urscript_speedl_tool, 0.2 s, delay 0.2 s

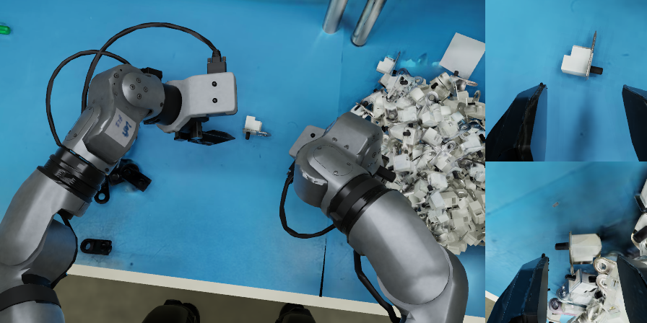R 160 801 107, 26 95 -18, 57 0 82, 41. L -20 787 206, 67 74 2, 4 -1 -100, 43. Camera 837, 0 98 19, 100 0 0

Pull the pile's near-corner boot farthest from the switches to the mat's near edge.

speedl(in_tool([-0.005, -0.008, 0.039, 0.01, 0.00, -0.06]), a=5) # right
rq_move(125) # right
speedl(in_tool([-0.001, -0.004, 0.067, 0.00, 0.00, 0.00]), a=5) # left
rq_move(116) # left
